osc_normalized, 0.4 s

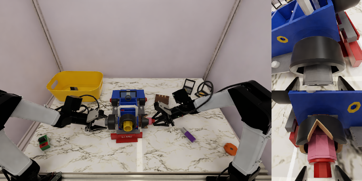R 280 -107 59, -9 88 -47, 99 5 -9, 38. L 269 158 58, 18 -86 -48, -96 -4 -29, 57. Camera -161 -1 647, 76 0 -65, 0 -100 1

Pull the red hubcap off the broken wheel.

[-0.008, 0.000, -0.003, 0.001, 0.008, 0.003, 0.19, -0.008, 0.006, -0.008, 0.000, 0.000, 0.000, -0.24]
